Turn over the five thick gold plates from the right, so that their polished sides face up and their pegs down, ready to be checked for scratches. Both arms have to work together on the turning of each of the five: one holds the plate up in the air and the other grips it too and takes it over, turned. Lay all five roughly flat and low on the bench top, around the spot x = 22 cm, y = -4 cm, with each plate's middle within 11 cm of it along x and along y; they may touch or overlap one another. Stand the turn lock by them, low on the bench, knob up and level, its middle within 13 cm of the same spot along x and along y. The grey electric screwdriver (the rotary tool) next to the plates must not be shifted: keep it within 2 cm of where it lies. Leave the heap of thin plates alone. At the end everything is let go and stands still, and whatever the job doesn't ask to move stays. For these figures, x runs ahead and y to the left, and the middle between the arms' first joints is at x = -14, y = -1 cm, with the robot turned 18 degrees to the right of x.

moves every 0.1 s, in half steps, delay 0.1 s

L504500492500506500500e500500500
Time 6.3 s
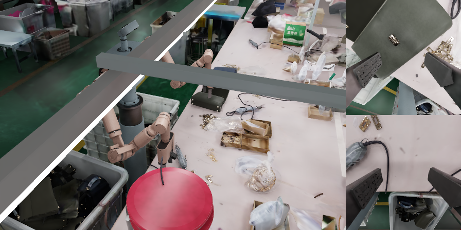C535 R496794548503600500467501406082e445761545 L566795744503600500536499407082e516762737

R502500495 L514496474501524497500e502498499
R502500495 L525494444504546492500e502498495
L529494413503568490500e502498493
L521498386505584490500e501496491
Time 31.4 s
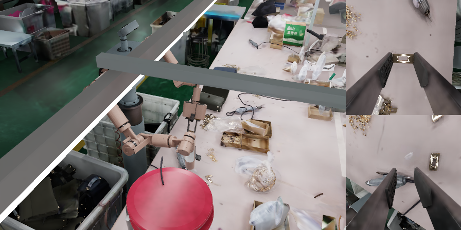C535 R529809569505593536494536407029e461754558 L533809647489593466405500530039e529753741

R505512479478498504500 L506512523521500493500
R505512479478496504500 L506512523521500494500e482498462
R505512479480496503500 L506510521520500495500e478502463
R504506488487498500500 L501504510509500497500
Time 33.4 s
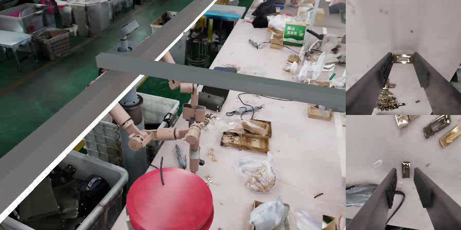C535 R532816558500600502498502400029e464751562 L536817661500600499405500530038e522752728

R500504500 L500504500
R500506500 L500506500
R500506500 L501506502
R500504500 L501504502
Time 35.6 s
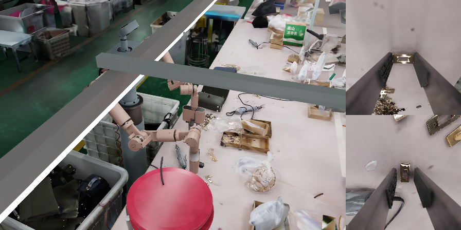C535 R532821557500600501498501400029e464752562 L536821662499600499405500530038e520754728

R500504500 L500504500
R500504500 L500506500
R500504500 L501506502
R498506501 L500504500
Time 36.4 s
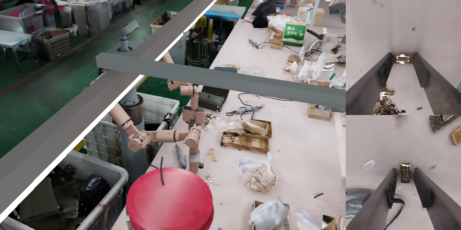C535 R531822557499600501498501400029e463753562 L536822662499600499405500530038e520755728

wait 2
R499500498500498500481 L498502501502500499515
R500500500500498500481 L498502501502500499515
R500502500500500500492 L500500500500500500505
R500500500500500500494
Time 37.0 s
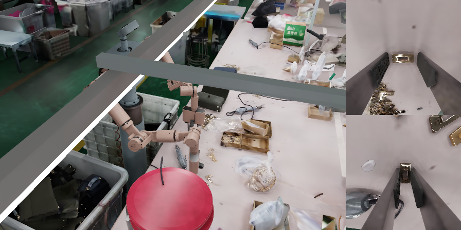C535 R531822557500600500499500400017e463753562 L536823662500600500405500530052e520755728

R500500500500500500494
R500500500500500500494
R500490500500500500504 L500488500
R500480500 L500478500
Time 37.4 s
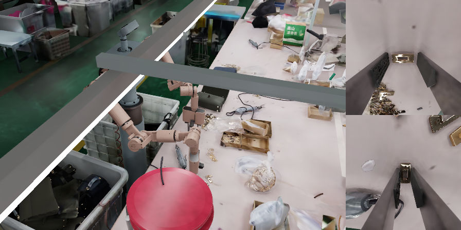C535 R531822557500600500499500400017e463753562 L536823662500600500405500530052e520755728

R498478507 L499476492498500501500
R498478511504500499500 L497478484496500499500
R497482516508500499500 L495480480490500501500
R498484518513502500500 L494484479487500505500
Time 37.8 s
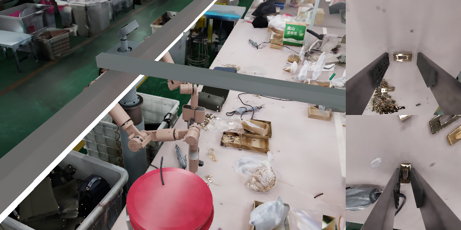C535 R531819559500600502499502400017e463753562 L536818660499600498405500530052e520754728

R497484520518502498500 L494486477483500506500
R497484522520502495500 L493486475479500507500
R499486520521504494500 L494488477479500507500
R497488520522504496500 L494490477479500506500
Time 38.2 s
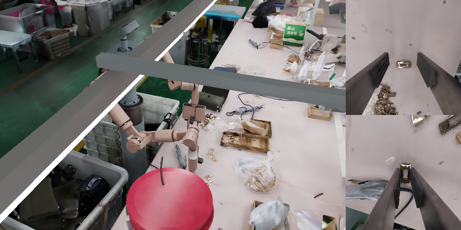C535 R531815564502599515497515401016e463753561 L535815655495599484405500530052e521756731

R495486521522504496500 L494490477479500506500
R495486523522502496500 L494488479479500507500e510512535
R497486520522502496500 L494488479477500508500e513508536
R497486520522504496500 L496488478479500507500
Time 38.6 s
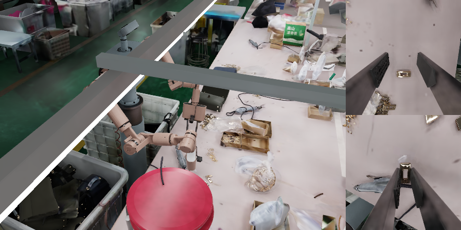C535 R530813568505596529496529404016e461754559 L533812650490595470405500531052e521759737

R495486521522504496500 L494488477479500507500
R495486521522504496500 L494488477479500507500
R497486520520504497500 L494490479479500507500
R497488522522502496500 L494488477479500507500e503512533
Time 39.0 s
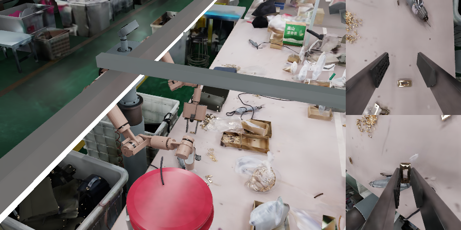C535 R529809572509590544494544410016e459756558 L532810645486589456405500531052e521763742

R495486523522502496500 L494488477479500507500e504510535
R495486521523504498500 L495490480479500506500
R497486520522504496500 L494490479479498507500
R497486520522504496500 L494488477479498507500
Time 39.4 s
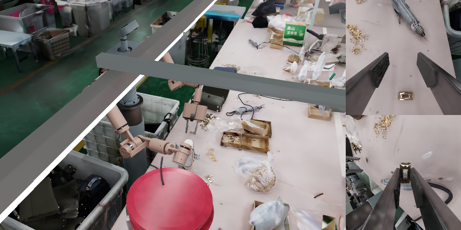C535 R529806578512580559493560420016e458758558 L531806639481578441405500531052e520766748

R495486521522502496500 L494486477479500507500
R495486521522502496500 L494488477479500507500e493514522
R495486521522504496500 L494488477477500508500e493514522
R495486521522504496500 L494490479479500507500
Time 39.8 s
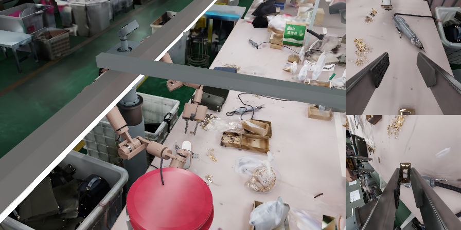C535 R528803582516569571493572431016e456760559 L529803633477566429405501531052e517770752

R497486522522502496500 L494490479479498507500
R497486522522502496500 L494486477479500507500
R497484520522504496500 L492488477480500509500
R495484521522504496500 L494486477478498510500
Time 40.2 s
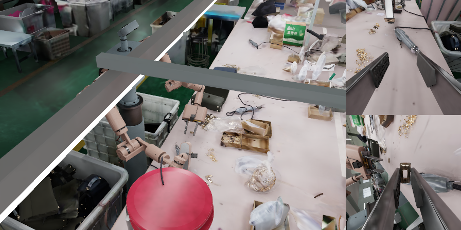C535 R527800586519556580493583444017e455762560 L528800629474553419405501531052e514773754

R495486523522504496500 L494486477477498508500
R497486520522504496500 L493486479479500507500e491508505
R495484521524502496500 L493486479480500509500e495504504
R495484523524502496500 L494484477480500509500
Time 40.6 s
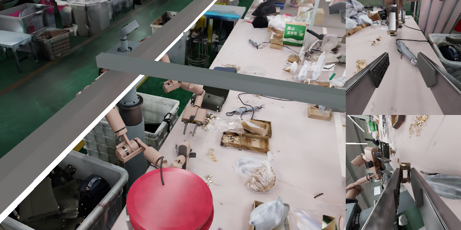C535 R526797591523542588494591458016e453765562 L527797624471537412405501531052e510776754

R495484523524504496500 L494484477480500509500
R495484523524504496500 L494484477477498508500
R495484523524504496500 L494484479478498510500
R495484523525504498500 L494482479480500509500e495498485
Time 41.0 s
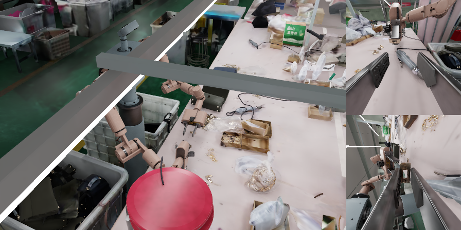C535 R525794595526527593496596473017e452767564 L526794620470524408405502531052e507777752

R495482523525504498500 L496482476480500509500e500494483
R497482522524504496500 L494484479480500509500
R495484523520502495500 L494484479484500508500
R495484523516502497500 L494482477487500507500
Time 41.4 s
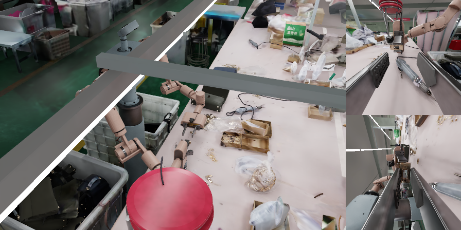C535 R524790600529508595498600492017e451770568 L524791615469506405405501531052e505776748

R495484523510502499500 L494482477491500503500
R495484523506500498500 L496482476e514488491
R495484523 L494482477e520488497
R495486523 L494484477
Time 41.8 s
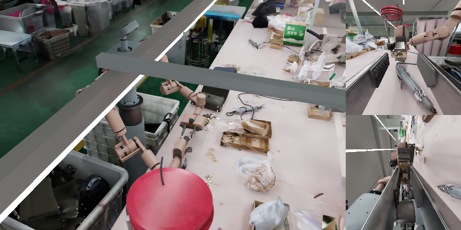C535 R524787605530501595500600499017e450772573 L523787610469500405405500531052e505775743

R496492514 L498492488
R499496504 L499498496
hold
hold
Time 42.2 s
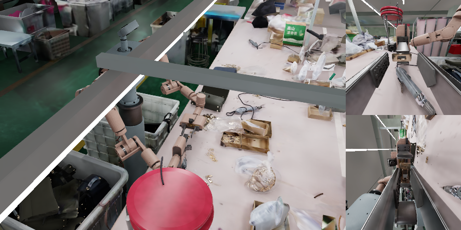C535 R523786608530501596500600499017e449773576 L523786608469500405405500531052e507774742

R498500501 L501500497
R499500503
R501498504 L499500496
R502498506 L498500494
R500498506 L500500494e517492505
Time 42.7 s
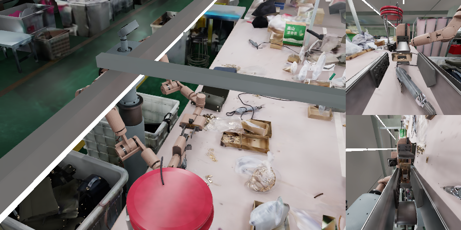C535 R523785608530500596500600500017e449773576 L523786608469500405405500531052e507774742

R499500504 L501500496e522490507
hold
hold
hold
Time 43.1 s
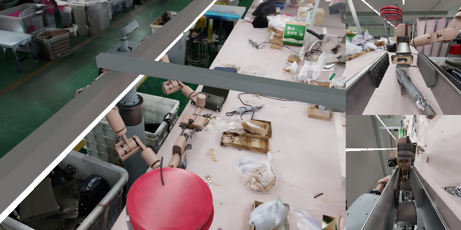C535 R523785609529500596500600500017e449774577 L522785607469500405405500531052e509772743

hold
hold
L499500498500500500480
L499500498500500500480
L500500500500500500492
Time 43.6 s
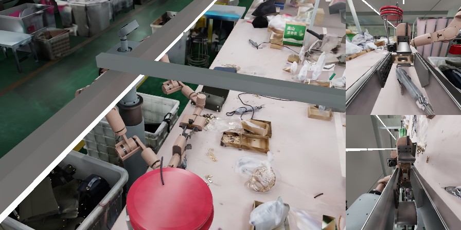C535 R523785609529500596500600500017e449774577 L522786607469500405405500531039e509772743

L500500500500500500494
L500500500500500500494
L500500500500500500494
L500500500500500500505
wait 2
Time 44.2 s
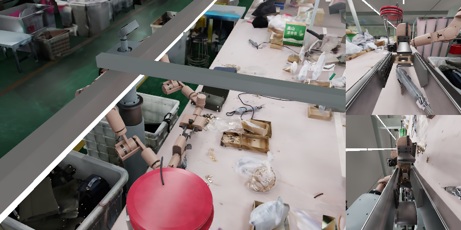C535 R523785609529500596500600500017e449774577 L522786607469500405405500531038e509772743

hold
R500500500500500500534
R501500502500500500534
R500500500501500502513
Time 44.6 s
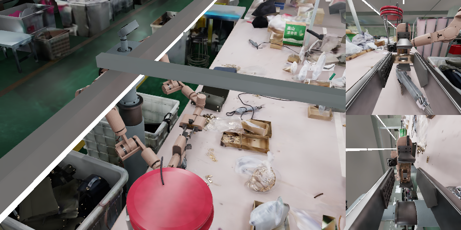C535 R523785609529500596500600500043e449774577 L522786607469500405405500531038e509772743

hold
hold
hold
R499500490 L503500509
R496502478 L505502520
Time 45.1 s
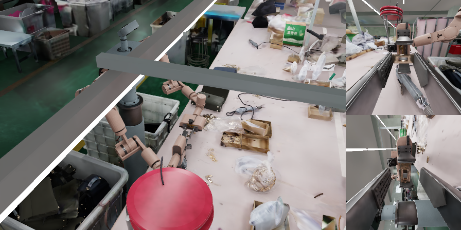C535 R523785609529500596499600500050e449773577 L523786607469500405405500531038e509772743

R501506474497500499500 L504506522502500499500
R506508475493498498500 L502510523504500501500
R508508476490498497500 L502512523508500497500
R510510475489496498500 L502512523511500496500e526496542
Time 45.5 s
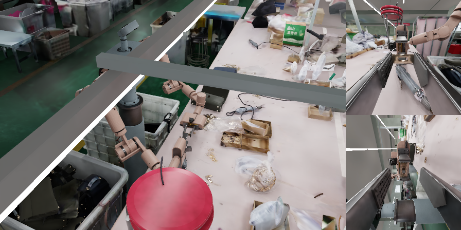C535 R523786604529502596501600498050e450772572 L523786611469502405405499531038e511773748

R510510475484496497500 L502514523515500495500e536490547
R510510475482496496500 L500516523516500492500
R510512475482494496500 L500514523516500492500
R510510475482494498500 L500514523518500491500
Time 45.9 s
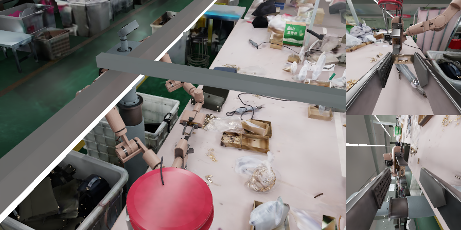C535 R525789599526512596504599486050e453768566 L523790616470513406405498531038e516772756

R510508475482496496500 L502514523518500491500
R511510477483496495500 L502514523516500492500
R511510477483496495500 L502516525516500492500
R512510474482496496500 L502514523518502491500e511492513
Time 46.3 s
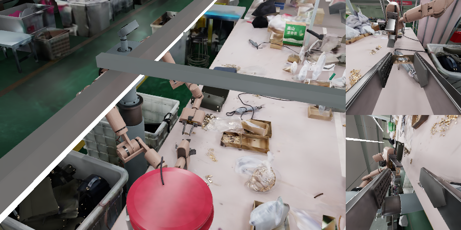C535 R527791595523522595508597476050e455763561 L523792619470525408405498530038e523768762

R512510474482494496500 L502512523518502491500e499500504
R510510475482494496500 L501510521516500492500
R510510475482496496500 L499512522516500492500
R511510477482496496500 L499514522516502492500e497504497
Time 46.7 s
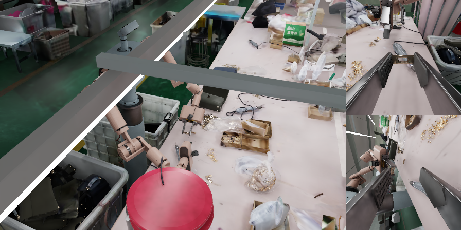C535 R529794590520535591513591462050e458758557 L523795625472540413405498530038e525766764

R511510477482494496500 L501512521516502492500e486512490
R511510477482494496500 L500510519517500494500
R512508474483496495500 L499510520517500494500
R512510474483496495500 L499512522517500494500e493506486
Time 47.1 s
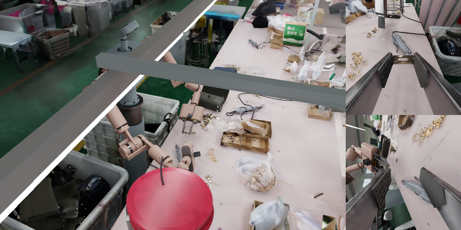C535 R531796586518546587517586452050e460754554 L523798629473551418405498530038e525765763

R510510475482496496500 L501510521517500494500e486510479
R511510477482496496500 L500508519517500494500
R511510477482494496500 L499510520517502494500
R511510477482494496500 L500510519517500494500e494502479
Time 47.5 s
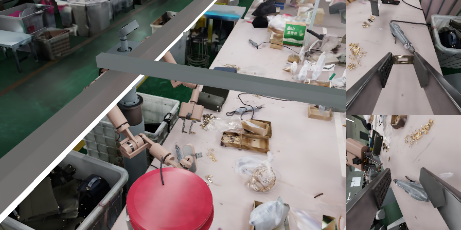C535 R533799581517556581522578442050e461750553 L523801634476563426405498530038e525765761

R510510475482496496500 L501510521517500494500e487508475
R510510475483496495500 L498508518517500494500
R513510476483496495500 L499510520517500494500
R513510476482496496500 L499510520517502494500
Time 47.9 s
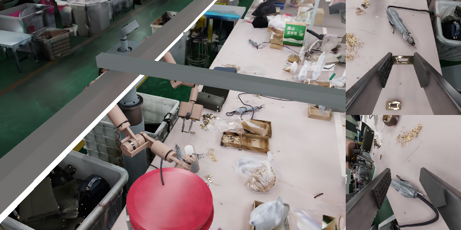C535 R536801575517567573527568432050e463747552 L523804639479574436405498530038e524765756

R511510477482494496500 L499510522517502494500e487504471
R511510477482494496500 L501510521517500494500e480510467
R511510477482496496500 L498510518516498497500
R511510477482496496500 L498508518515500495500
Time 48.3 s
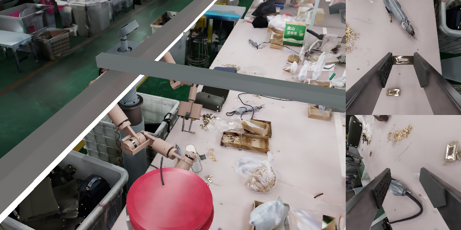C535 R538804570516575564532557424050e464745551 L523806643482583446405499530038e524764751

R510510475483494495500 L499510522517502494500
R510510475483494495500 L500510519517502494500e489498468
R511510477482496496500 L500510519517500494500e483502466
R511510477482496496500 L498508518517500494500
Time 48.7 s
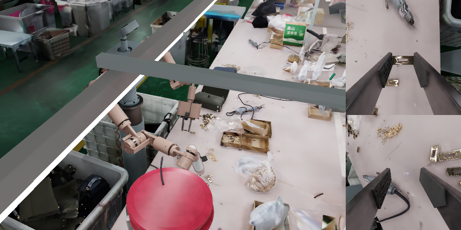C535 R540806565517583554537546419050e464744551 L523807648486589457405499531038e524762746

R511510477482496496500 L499510520517500494500
R509512478482494496500 L499510520517500494500
R509512478483494495500 L499510522518500496500e487498469
R511510477483496495500 L501510521517500494500e482500468
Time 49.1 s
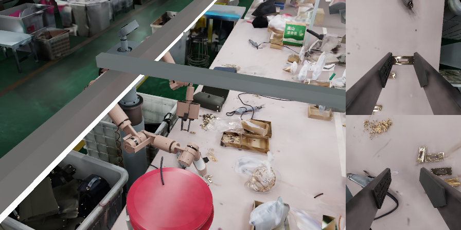C535 R542809560518589543541533415050e464745552 L523810653489595469405499531038e523761741

R511510477482496496500 L496510518517500494500
R511510477482494496500 L497510520518500496500
R511510477482494496500 L501510521518500496500
R511510477483496495500 L500510519517500494500
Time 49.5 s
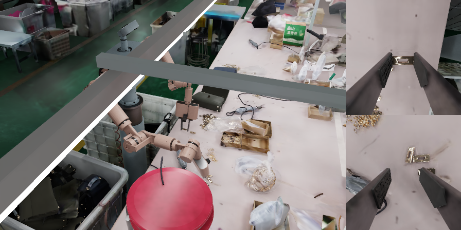C535 R545811554520593531545520413050e464745552 L522813657493598482405498530038e520760736

R506506487490498497500 L500506511509500497500e482504479
R504506488491498499500 L500504511508502497500e481508481
R507508485489496498500 L496508514511500496500
R508506487490496497500 L498508511511500496500
